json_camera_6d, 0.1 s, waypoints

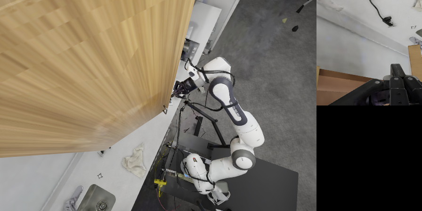R 86 -60 835, -71 45 54, 34 89 -29, 0. Camera 1337, 0 -29 -96
{"arm": {"position": [0.086, -0.060, 0.835], "rotation": [0.614, 0.026, 0.789, 0.339, 0.894, -0.293], "gripper": 0.000}}

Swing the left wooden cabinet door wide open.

{"arm": {"position": [0.042, -0.062, 0.823], "rotation": [0.530, -0.133, 0.837, 0.575, 0.782, -0.240], "gripper": 0.000}}
